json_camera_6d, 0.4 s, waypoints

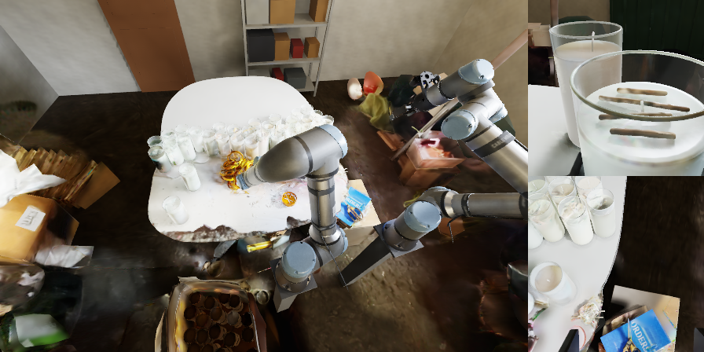R 587 -260 946, -17 17 97, 95 -25 21, 88. L 247 -43 1219, 90 6 43, 23 76 -60, 80. Camera 1023, 0 -61 -79
{"right": {"position": [0.587, -0.260, 0.946], "rotation": [-0.274, -0.955, 0.114, 0.947, -0.247, 0.208], "gripper": 0.088}, "left": {"position": [0.247, -0.043, 1.219], "rotation": [0.366, -0.643, -0.673, 0.232, 0.764, -0.602], "gripper": 0.080}}

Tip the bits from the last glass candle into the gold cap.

{"right": {"position": [0.587, -0.261, 0.946], "rotation": [-0.274, -0.955, 0.114, 0.946, -0.247, 0.208], "gripper": 0.088}, "left": {"position": [0.248, -0.052, 1.204], "rotation": [0.365, -0.641, -0.675, 0.232, 0.765, -0.601], "gripper": 0.040}}
